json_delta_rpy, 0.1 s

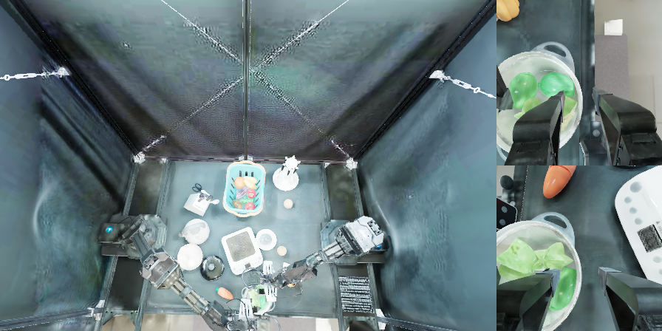R -193 -67 53, -14 50 -85, 99 4 -14, 38. L -301 -77 55, 15 -58 -80, -99 -6 -14, 30. Camera -209 -13 1248, 44 0 -90, 3 -100 1

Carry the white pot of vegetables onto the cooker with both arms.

{"right": {"position": {"x": 0.2, "y": -0.3, "z": -0.3}, "grip": 0.56}, "left": {"grip": 0.46}}
